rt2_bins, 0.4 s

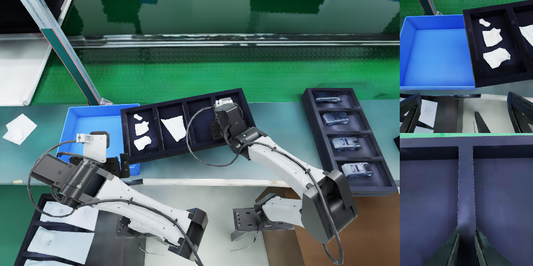R 327 -69 155, 74 13 -66, 18 -98 0, 16. L 148 285 257, 71 6 -70, 5 -100 -4, 98. Camera -127 36 859, 50 -3 -86, -5 -100 1

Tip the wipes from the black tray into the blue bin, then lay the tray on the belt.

0 128 128 128 129 128 128 255 128 128 128 128 128 128 0
